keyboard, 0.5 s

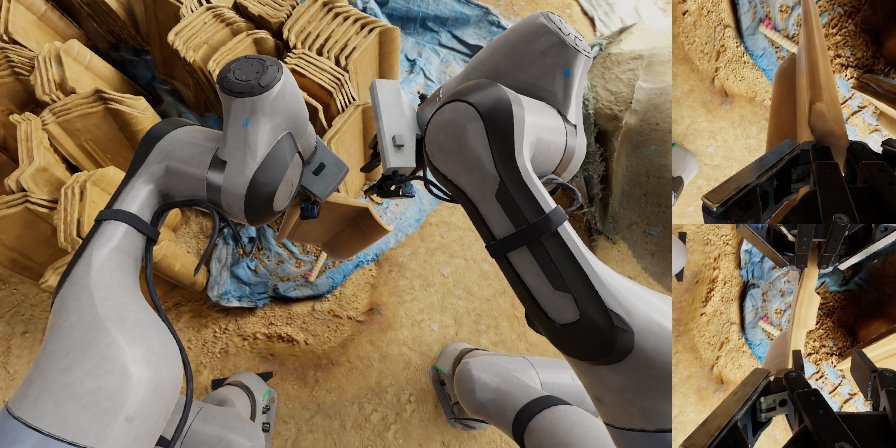R 61 554 261, -50 87 -6, -12 -1 99, 42. L -43 616 243, 13 99 -2, -11 3 99, 9. Camera 1015, 0 95 30, 100 0 0

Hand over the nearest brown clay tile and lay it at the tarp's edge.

R> w1 L> x9
